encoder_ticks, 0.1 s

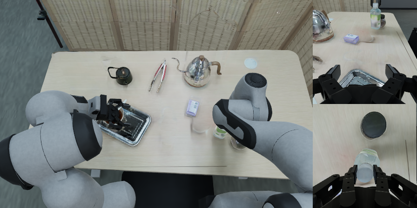R joints 2 -21 -4 -158 -3 136 56, 372 -259 180, -1 -1 -100, -98 19 1, 30. L joints 20 5 0 -147 -65 109 108, 401 191 150, 10 -88 -47, -99 -10 -1, 85. Camera -32 53 1140, 45 1 -89, 2 -100 0
2070,1811,2000,251,2019,3600,2687,30,2278,2110,2044,372,1310,3284,3276,85

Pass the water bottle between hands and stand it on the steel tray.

2071,1788,2003,249,2019,3584,2690,0,2280,2111,2048,371,1321,3277,3277,85
